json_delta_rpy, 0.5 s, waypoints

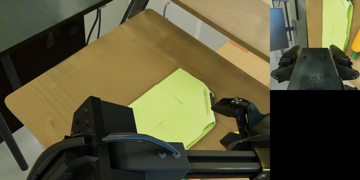R 353 -94 167, 5 87 -50, -4 -50 -87, 55. Camera 59 -209 615, 42 45 -79, 73 -69 0

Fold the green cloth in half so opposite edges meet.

{"done": true}
